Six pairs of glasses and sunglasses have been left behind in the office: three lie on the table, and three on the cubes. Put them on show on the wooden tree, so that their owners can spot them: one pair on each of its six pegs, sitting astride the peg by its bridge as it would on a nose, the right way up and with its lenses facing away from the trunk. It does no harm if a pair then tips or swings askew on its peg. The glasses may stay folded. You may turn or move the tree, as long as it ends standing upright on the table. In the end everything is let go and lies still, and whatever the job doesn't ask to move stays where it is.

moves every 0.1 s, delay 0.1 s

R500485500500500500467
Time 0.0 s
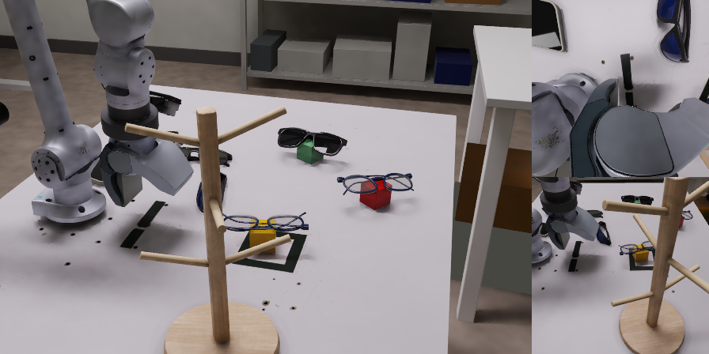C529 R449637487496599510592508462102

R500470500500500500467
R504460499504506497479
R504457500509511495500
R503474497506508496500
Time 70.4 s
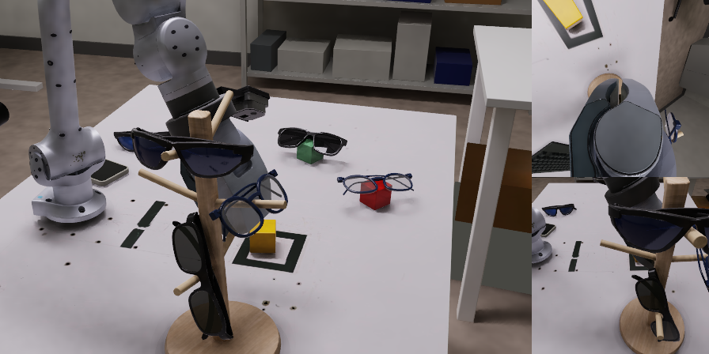C529 R498612430541589479578454457010

R495498501500494500491
R496498501500495500491
R498498500
R498498500500497499491
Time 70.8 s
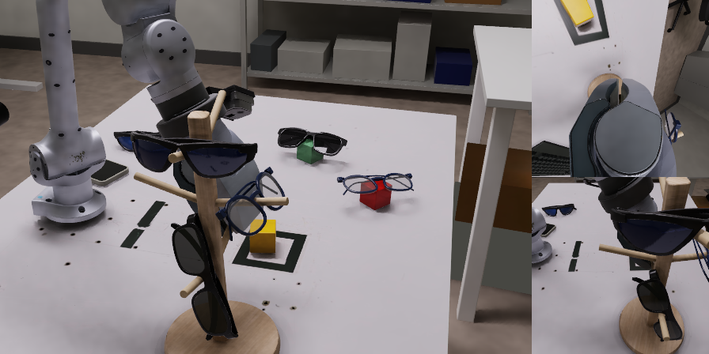C529 R496612430542589482581454463010

R498499501499496499491
R497499501499497500491
R497499501500497500491
R497499500500497500491
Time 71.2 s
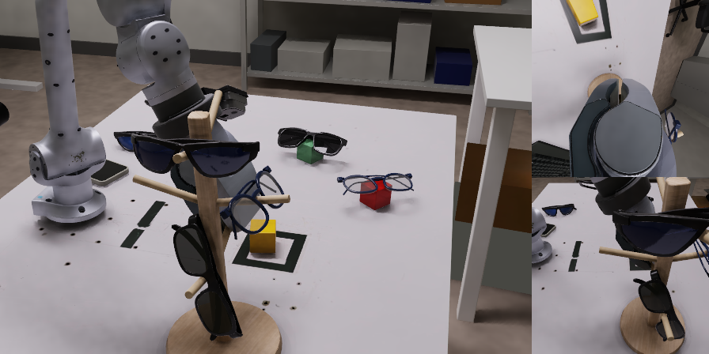C529 R495612431544588484582453468010

R498499500500497500491
R498499500500497500491
R498499500500497500491
hold
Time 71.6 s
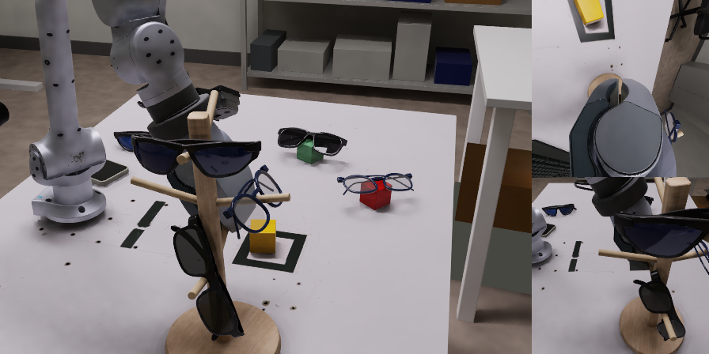C529 R494612431544589486584453472010

R499499500500498500491
R498500500500497500491
R498500500500497499491
R498500500500497500491
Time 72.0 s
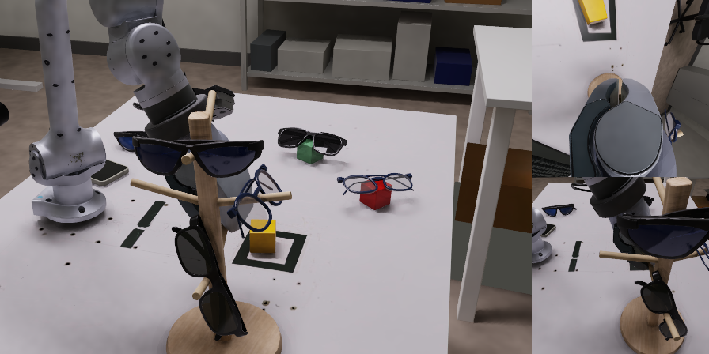C529 R494612432545588488585453476010

R497500500500497500491
R498500500
hold
hold
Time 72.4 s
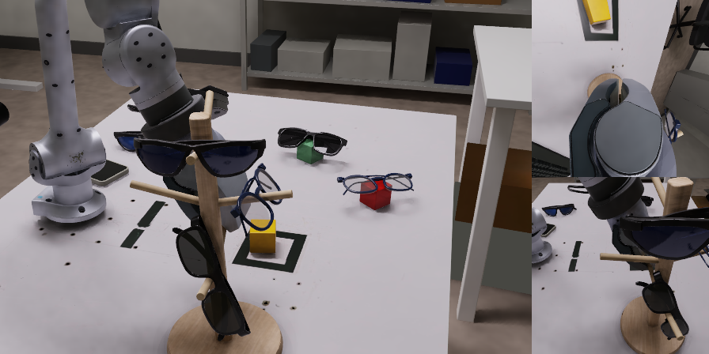C529 R493612432546588489585453478010

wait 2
R499501500500500500540
R498501500500500500540
R498501501500500500533
R498501501500500500513
